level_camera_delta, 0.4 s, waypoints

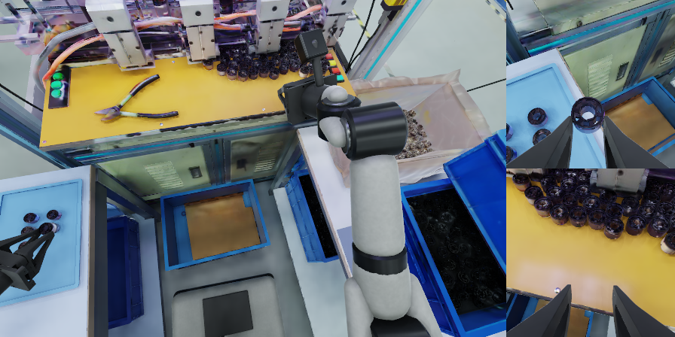R 108 381 340, -34 62 71, 90 0 43, 33. L -396 539 59, 21 53 82, 97 1 -24, 24. Camera 652, 8 92 39, 100 -9 0

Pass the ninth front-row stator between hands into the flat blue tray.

R547507543499531500499 L469544486500472499495
